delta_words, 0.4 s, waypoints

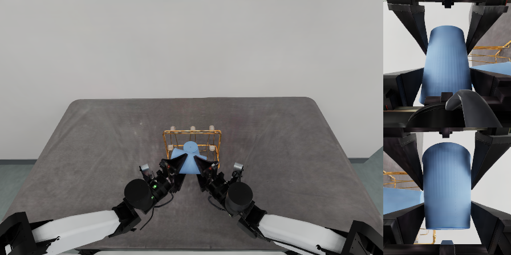R 5 575 339, -60 1 80, 1 -100 2, 65. L -35 575 342, 66 1 75, 1 100 -2, 74. Camera 788, -2 76 65, 100 2 0

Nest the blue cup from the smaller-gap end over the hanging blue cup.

R up 1 near 1 tipaway 0 close 40 L right 0 tipaway 0 open 14
